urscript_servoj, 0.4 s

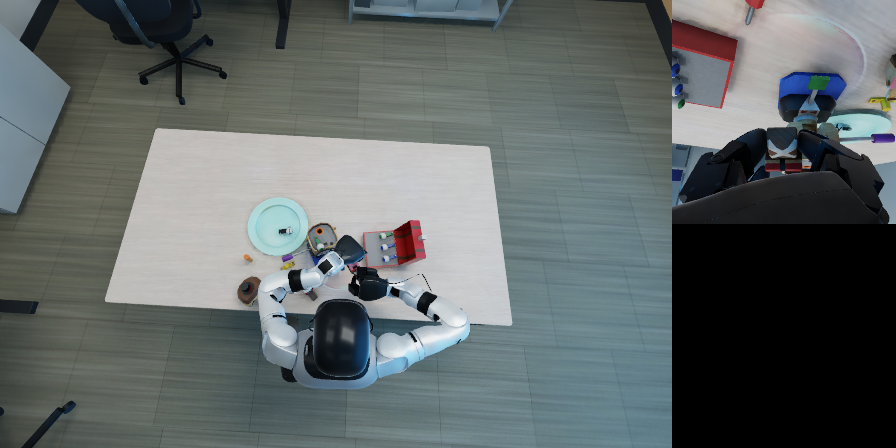R joints -67 -83 91 -25 -80 4 -49, 227 -59 144, 61 38 -69, -53 85 0, 23, tips -9 67 130, -9 95 128, -47 41 57. L joints -63 28 -53 -21 44 31 -42, 262 -30 167, -11 -2 -99, 56 -83 -4, 44, tips 5 57 124, 5 110 131, 45 46 56. Camera 65 16 1132, 32 1 -95, 8 -100 1
servoj([-1.1651, -1.4425, 1.5952, -0.4406, -1.4044, 0.0655, -0.8575]) # right
rq_move(194) # right
set_thumb([-0.009, 0.067, 0.130]) # right
set_index([-0.009, 0.095, 0.128]) # right
set_middle([-0.047, 0.041, 0.057]) # right
servoj([-1.0922, 0.4898, -0.9164, -0.3678, 0.7685, 0.5465, -0.7374]) # left
rq_move(135) # left
set_thumb([0.005, 0.057, 0.124]) # left
set_index([0.005, 0.110, 0.131]) # left
set_middle([0.045, 0.046, 0.056]) # left

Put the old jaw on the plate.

servoj([-1.1662, -1.4424, 1.5933, -0.4421, -1.4033, 0.0627, -0.8551]) # right
rq_move(255) # right
set_index([-0.010, 0.096, 0.128]) # right
servoj([-1.0612, 0.4763, -0.9405, -0.3468, 0.8030, 0.5334, -0.6645]) # left
rq_move(116) # left
set_index([0.005, 0.111, 0.131]) # left
